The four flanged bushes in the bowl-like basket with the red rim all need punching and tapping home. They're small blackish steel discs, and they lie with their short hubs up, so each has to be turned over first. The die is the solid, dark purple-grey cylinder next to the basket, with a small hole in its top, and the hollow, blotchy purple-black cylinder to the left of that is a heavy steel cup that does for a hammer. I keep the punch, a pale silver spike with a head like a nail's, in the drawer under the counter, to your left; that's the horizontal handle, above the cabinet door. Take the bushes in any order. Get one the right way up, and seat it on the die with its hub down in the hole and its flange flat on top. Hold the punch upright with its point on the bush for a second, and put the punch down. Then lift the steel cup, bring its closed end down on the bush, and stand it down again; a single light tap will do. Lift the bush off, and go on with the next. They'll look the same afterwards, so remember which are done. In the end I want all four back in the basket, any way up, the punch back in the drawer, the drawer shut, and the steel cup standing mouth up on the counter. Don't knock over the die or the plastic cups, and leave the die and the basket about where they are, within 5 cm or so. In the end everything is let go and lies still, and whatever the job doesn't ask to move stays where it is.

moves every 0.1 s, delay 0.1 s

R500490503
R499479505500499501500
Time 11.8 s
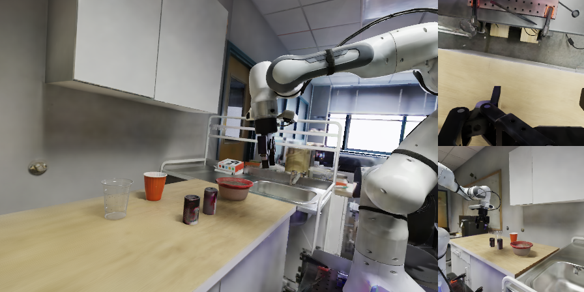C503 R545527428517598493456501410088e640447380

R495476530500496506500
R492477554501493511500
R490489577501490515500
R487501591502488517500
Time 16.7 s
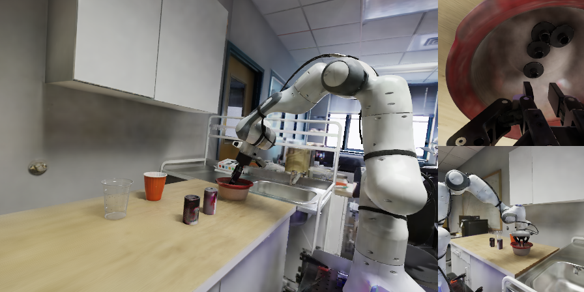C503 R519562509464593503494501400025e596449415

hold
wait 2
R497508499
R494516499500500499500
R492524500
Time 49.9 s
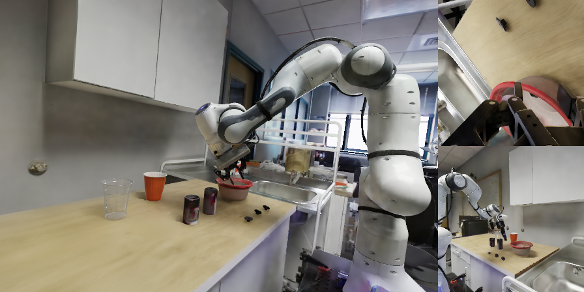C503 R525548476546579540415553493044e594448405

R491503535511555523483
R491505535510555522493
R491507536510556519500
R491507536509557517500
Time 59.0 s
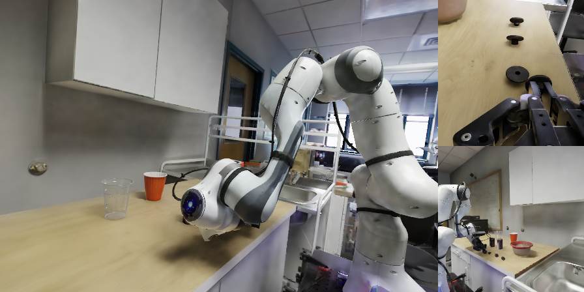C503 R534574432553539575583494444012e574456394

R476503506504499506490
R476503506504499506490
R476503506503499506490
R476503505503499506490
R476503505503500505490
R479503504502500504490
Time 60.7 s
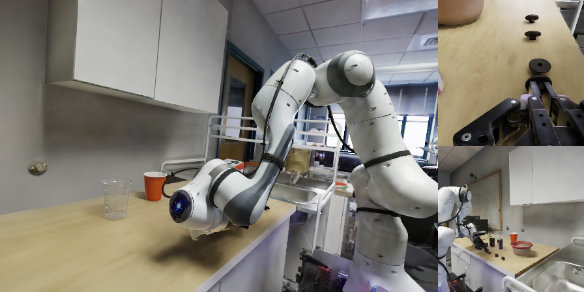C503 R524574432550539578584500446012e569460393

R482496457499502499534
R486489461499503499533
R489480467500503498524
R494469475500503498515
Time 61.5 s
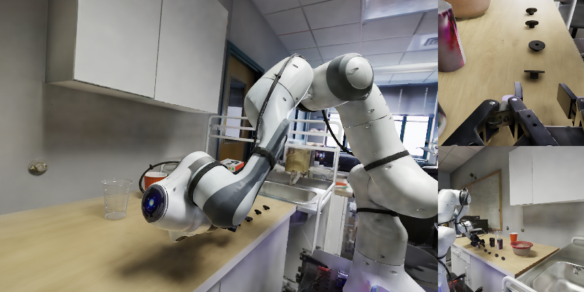C503 R514569418549542576584502445046e568461390

R545458544469500517500
R556466552466499520500
R563474553466498521500
R565482550466498522500
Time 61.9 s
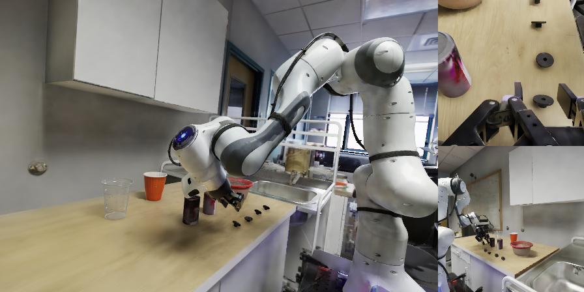C503 R518560431541570559582500443046e591449394

R564488545466497523500
R560493541466497524500
R555495538467497524500
R550498536467496524500
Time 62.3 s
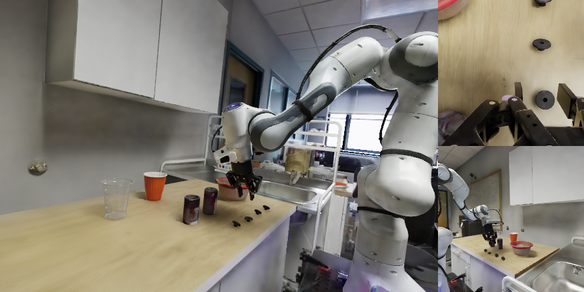C503 R533558450523593530581498442046e618443395

R546500534467496525500
R541502533466496525500
R537503532467496525500
R532504533467496526500
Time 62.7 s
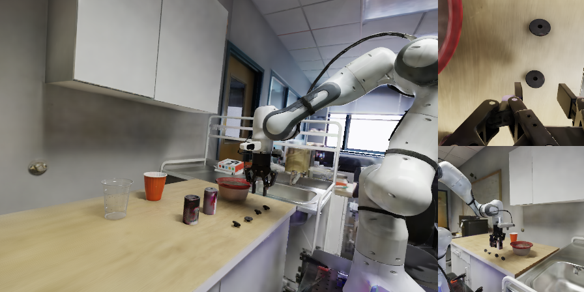C503 R548558466500600497581498441046e631444398

R528504535467496525500
R522506534468495523500
R516508534469494522500
R506514526475493518500
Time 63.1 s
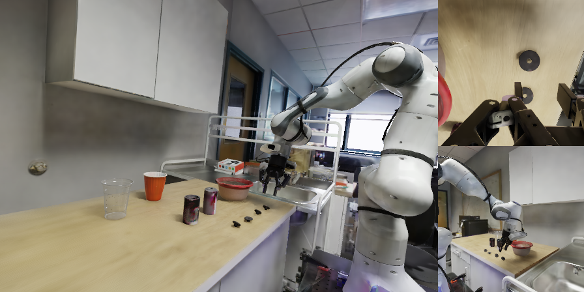C503 R561560477474590464580499440046e626445406

R498520520480493515500
R490522508488493509500
R486521497492493506500
R486510492496494505500
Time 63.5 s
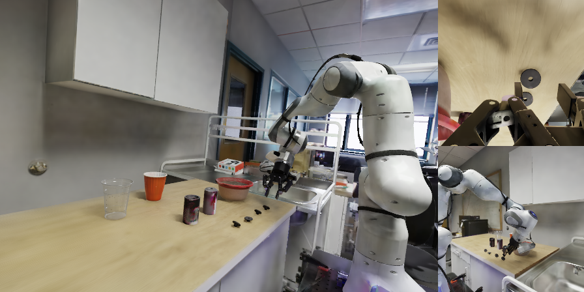C503 R564567484464578448581498441046e603449418

R487497491497496506500
R487489491497497507500
R487485491497497508500
R488486490497498508500
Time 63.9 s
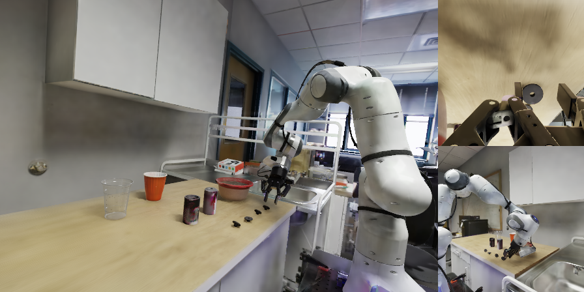C503 R563571484468578447582495443046e595451421

R488487490497498508500
R491489492498498507500
R494492494499499505500
R497494496500500503500
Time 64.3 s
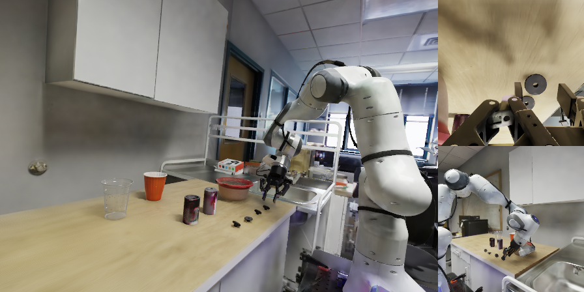C503 R561569483465575444583498445046e596451421

R498495497
R499497497
R500500497
R501502497
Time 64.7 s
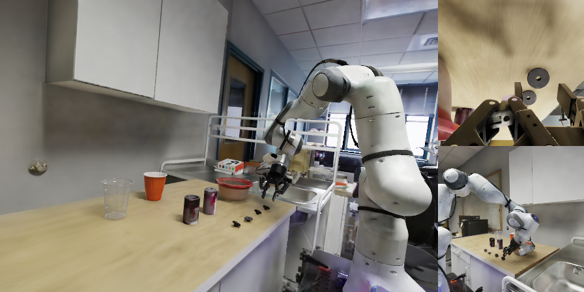C503 R560567483463575445583500445046e597451420

R501503497
R501503499
R501502500
R501501501
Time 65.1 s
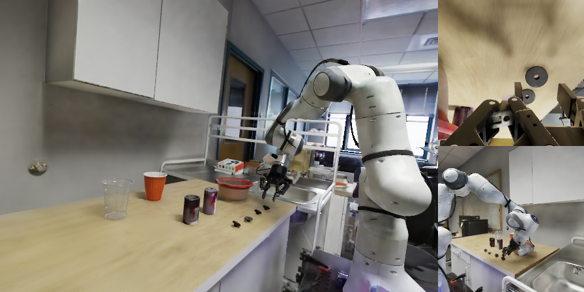C503 R560568481463574444583500445046e597451420

R501501502
R501501502
hold
hold
hold
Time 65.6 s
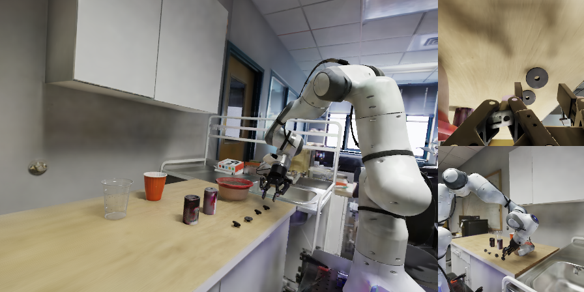C503 R560568482463574444583500445046e597451420

hold
hold
R499507495
R498514490
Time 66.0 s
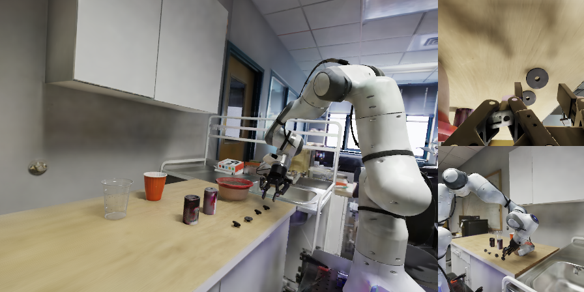C503 R560568482463575445583500444046e597451420

R496517488
R494518487
R493515489
R492513491
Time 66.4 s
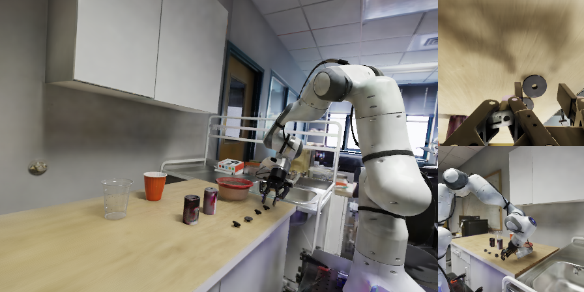C503 R560573478465575444583498445046e597451420

R492508495
R493505498
R494502500500500503500
R494501501501500503500
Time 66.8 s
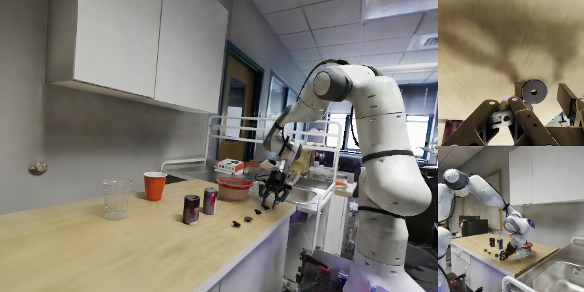C503 R559575477465575444583497445046e597451420

R495501501e500501502
R495501501
R496501501
R498501501
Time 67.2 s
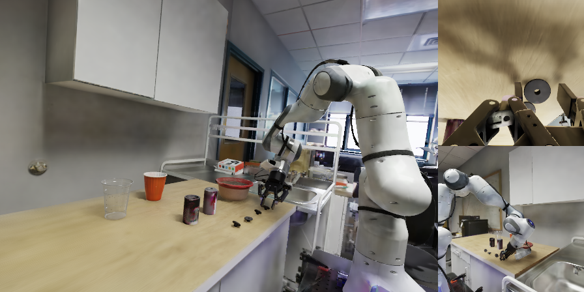C503 R558575477464575444583499445046e597451420

R500501501500500501460
R501501501500500501460
R501501501500500500460
R501500501500500500467
